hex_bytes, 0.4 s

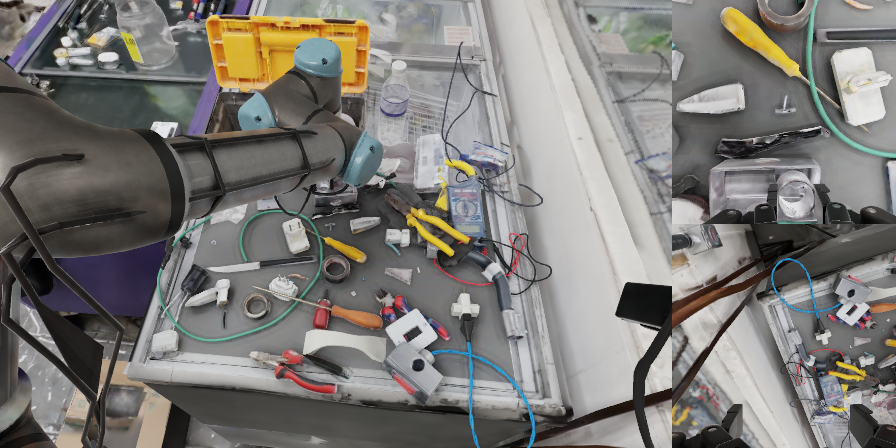R 292 341 126, 18 88 44, -92 -1 39, 88. L -26 720 591, 0 100 0, -99 0 -12, 32. Camera 768, 0 83 56, 100 0 0

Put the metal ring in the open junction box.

8008008008008008000008058018008037F37F777A
